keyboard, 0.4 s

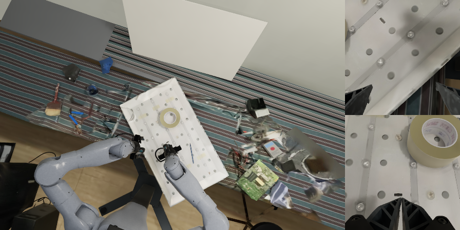R -30 1300 -10, -13 86 49, 89 -11 43, 0. L -194 1299 -16, 32 95 4, -22 11 -97, 77. Camera 1415, 0 99 13, 100 0 0

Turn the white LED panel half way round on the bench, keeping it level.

R> a49 f8 s56 k3 e1 l1 L> a38 f6 w94 k1 q14 l5
